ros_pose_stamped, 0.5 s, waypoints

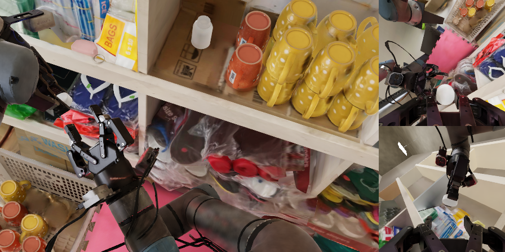R 401 159 136, 79 55 25, 26 -68 68, 69. L 409 193 181, -11 -52 -85, 92 27 -29, 37. Camera 8 -2 854, 48 -6 -88, 3 -100 8
right_pose: {position: {x: 0.4008, y: 0.1590, z: 0.1356}, orientation: {x: 0.469, y: 0.391, z: 0.789, w: 0.070}}
right_gripper: {position: 0.0695}
left_pose: {position: {x: 0.4085, y: 0.1930, z: 0.1812}, orientation: {x: 0.546, y: 0.790, z: -0.256, w: 0.107}}
left_gripper: {position: 0.0373}

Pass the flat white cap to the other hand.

right_gripper: {position: 0.0700}
left_pose: {position: {x: 0.4073, y: 0.2003, z: 0.1964}, orientation: {x: 0.496, y: 0.856, z: -0.135, w: 0.059}}
left_gripper: {position: 0.0000}
